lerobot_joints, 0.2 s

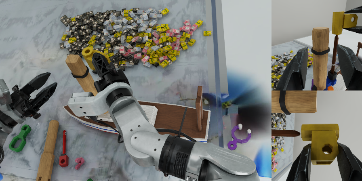R joints -45 -33 63 -18 -44 40 3, 356 25 290, 83 55 -3, 3 2 100, 30. L joints -11 44 -10 12 -49 -21 -46, 330 151 259, 69 -70 16, -71 -70 0, 37. Camera 0 -198 717, 53 25 -81, 14 -97 -21
{"right_j1.pos": -44.7, "right_j2.pos": -32.5, "right_j3.pos": 63.2, "right_j4.pos": -18.2, "right_j5.pos": -44.2, "right_j6.pos": 40.5, "right_j7.pos": 2.7, "right_grip.pos": 36, "left_j1.pos": -10.7, "left_j2.pos": 44.2, "left_j3.pos": -10.2, "left_j4.pos": 12.2, "left_j5.pos": -48.7, "left_j6.pos": -20.8, "left_j7.pos": -45.5, "left_grip.pos": 45}

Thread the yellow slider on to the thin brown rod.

{"right_j1.pos": -44.9, "right_j2.pos": -32.6, "right_j3.pos": 62.5, "right_j4.pos": -19.1, "right_j5.pos": -44.5, "right_j6.pos": 41.3, "right_j7.pos": 2.7, "right_grip.pos": 0, "left_j1.pos": -10.8, "left_j2.pos": 44.2, "left_j3.pos": -10.1, "left_j4.pos": 12.2, "left_j5.pos": -48.8, "left_j6.pos": -20.8, "left_j7.pos": -45.5, "left_grip.pos": 46}
